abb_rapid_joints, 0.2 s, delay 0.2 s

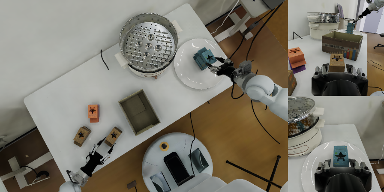R joints -83 25 28 108 76 -26 22, 486 -424 142, 72 -2 -70, -4 -100 -1, 59. L joints 63 -40 -13 -67 -35 -23 66, 402 271 62, 37 -86 -36, -92 -40 0, 59. Camera 406 39 1059, 11 -6 -99, -52 -86 -1
T_ROB_R: MoveAbsJ [-82.6,24.6,28.4,108.5,76.4,-26.2,22.2], vmax, fine, tool0;
T_ROB_R: g_MoveTo 58.8;
T_ROB_L: MoveAbsJ [62.5,-39.7,-12.7,-67.2,-35.0,-22.6,65.9], vmax, fine, tool0;
T_ROB_L: g_MoveTo 58.9;

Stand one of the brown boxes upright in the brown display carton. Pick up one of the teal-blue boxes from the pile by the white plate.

T_ROB_R: MoveAbsJ [-78.6,22.9,23.1,106.5,77.2,-24.4,22.4], vmax, fine, tool0;
T_ROB_R: g_MoveTo 53.7;
T_ROB_L: MoveAbsJ [61.5,-40.7,-11.8,-65.8,-34.2,-23.1,65.6], vmax, fine, tool0;
T_ROB_L: g_MoveTo 53.6;
